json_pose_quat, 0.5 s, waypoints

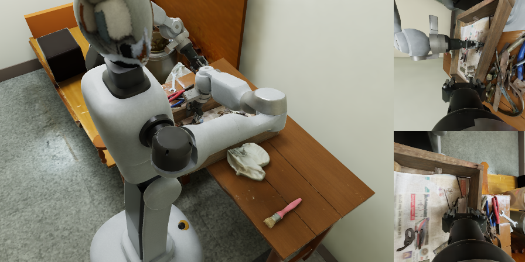R 303 199 39, -13 28 -95, 0 96 28, 43. L 443 245 179, 22 -79 -57, -15 55 -82, 50. Camera -206 -668 1130, 35 55 -76, 85 -53 0
{"right": {"position": [0.303, 0.199, 0.039], "rotation": [0.066, 0.012, -0.988, -0.140], "gripper": 0.043}, "left": {"position": [0.443, 0.245, 0.179], "rotation": [0.064, -0.118, 0.878, -0.459], "gripper": 0.050}}

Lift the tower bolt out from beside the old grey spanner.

{"right": {"position": [0.301, 0.200, 0.036], "rotation": [0.069, 0.011, -0.987, -0.141], "gripper": 0.000}}
